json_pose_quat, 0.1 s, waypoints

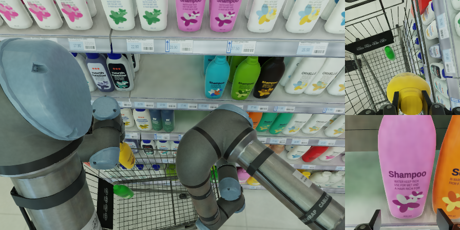R 576 -175 -244, 93 -1 -38, -1 -100 -1, 76. L 439 253 -108, 6 11 -99, 99 -16 4, 33. Camera 72 1 749, 52 5 -85, 5 -100 -2
{"right": {"position": [0.576, -0.175, -0.244], "rotation": [0.000, -0.830, 0.006, -0.558], "gripper": 0.076}, "left": {"position": [0.439, 0.253, -0.108], "rotation": [0.022, -0.759, -0.648, -0.059], "gripper": 0.033}}

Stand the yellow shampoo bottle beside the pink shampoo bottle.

{"right": {"rotation": [0.001, -0.828, 0.003, -0.561]}, "left": {"position": [0.437, 0.238, -0.041], "rotation": [0.034, -0.856, -0.508, -0.088], "gripper": 0.000}}
